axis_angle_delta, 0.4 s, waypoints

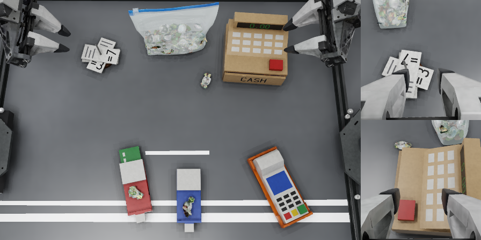R 220 -237 150, 2 79 -61, 100 -2 2, 44. L 221 239 141, 0 -79 -61, -100 0 -1, 29. Camera -158 -16 826, 28 1 -96, 0 -100 -1

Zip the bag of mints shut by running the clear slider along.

right position: -1.1 -1.3 -1.7; rotation: -0.44 0.87 0.21 1.5; gripper: 4.5
left position: -1.0 1.6 -1.0; rotation: 0.42 0.88 -0.21 1.2; gripper: 3.0
